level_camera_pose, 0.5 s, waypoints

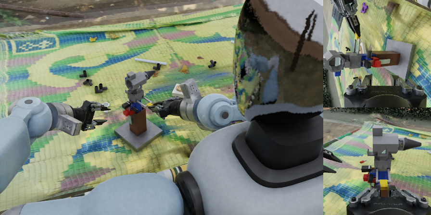R -36 684 784, -60 49 63, 72 0 69, 15. L -185 690 748, 47 58 67, -32 82 -48, 39. Camera 883, 0 66 75, 100 0 0
R491671446440549563572500569015 L454672437547558567468582452039

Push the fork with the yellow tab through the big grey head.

R489671448439550562572500570000
